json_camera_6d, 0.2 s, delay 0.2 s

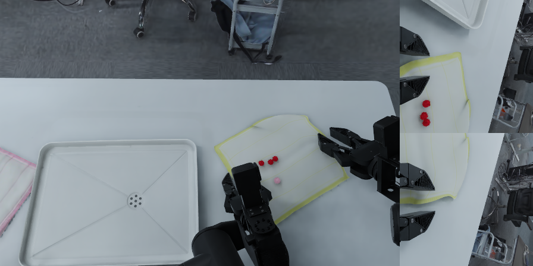R 328 5 853, -38 -39 84, 89 -41 21, 34. L 89 105 799, -11 -38 92, 96 -29 0, 33. Camera 784, 0 -47 -88
{"right": {"position": [0.328, 0.005, 0.853], "rotation": [-0.258, -0.825, -0.503, 0.887, -0.408, 0.215], "gripper": 0.034}, "left": {"position": [0.089, 0.105, 0.799], "rotation": [-0.265, -0.880, -0.394, 0.958, -0.288, 0.000], "gripper": 0.033}}

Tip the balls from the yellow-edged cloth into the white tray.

{"right": {"position": [0.327, 0.009, 0.860], "rotation": [-0.258, -0.825, -0.503, 0.888, -0.408, 0.214], "gripper": 0.032}, "left": {"position": [0.089, 0.108, 0.805], "rotation": [-0.267, -0.880, -0.394, 0.957, -0.290, -0.001], "gripper": 0.032}}
